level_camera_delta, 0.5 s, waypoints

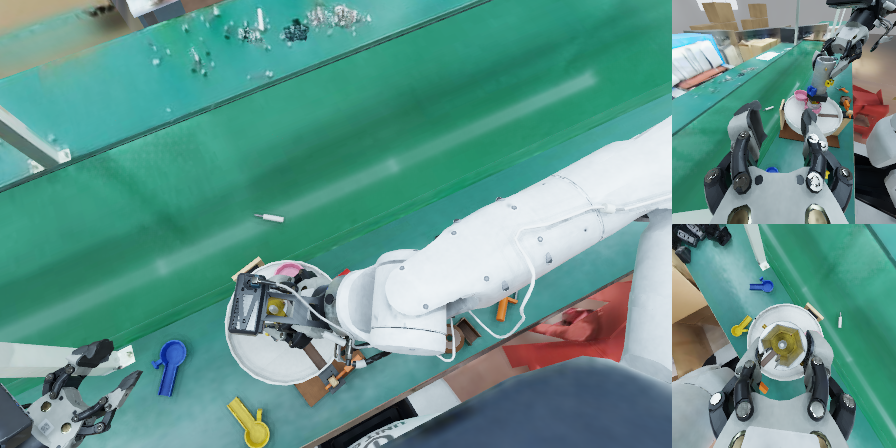R -93 605 75, -71 70 6, 9 1 100, 54. L -296 580 2, 63 8 78, 78 0 -63, 50. Camera 910, 0 95 33, 100 0 0

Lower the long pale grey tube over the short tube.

R500515500500500500459 L500500500500500500501
